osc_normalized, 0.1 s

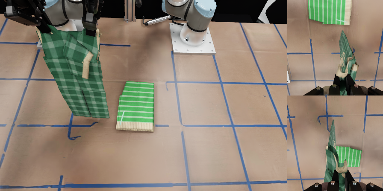R 495 -191 491, 1 21 -98, -100 3 0, 12. L 497 -86 489, -2 -21 -98, 100 -2 -2, 12. Camera 860 6 810, -50 7 -86, 3 100 7

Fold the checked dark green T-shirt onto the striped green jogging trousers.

[0.014, 0.026, 0.015, 0.000, 0.000, 0.000, 1.00, 0.011, 0.025, 0.015, 0.000, 0.000, 0.000, 1.00]
